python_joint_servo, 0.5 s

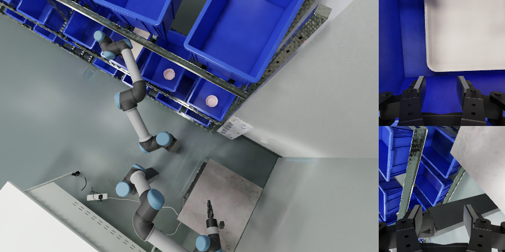R joints -176 -52 57 -53 -50 -54, 582 79 261, -55 61 -57, 38 -43 -82, 47. L joints -31 -34 28 -94 -104 -39, -797 636 235, -3 30 -95, -11 95 30, 35. Camera 256 268 1509, -11 15 -98, 79 61 0
right.servo_j([-3.075, -0.911, 0.987, -0.922, -0.870, -0.941])
right.gripper.move(0.047)
left.servo_j([-0.534, -0.601, 0.480, -1.635, -1.814, -0.673])
left.gripper.move(0.035)

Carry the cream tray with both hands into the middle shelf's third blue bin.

finish()
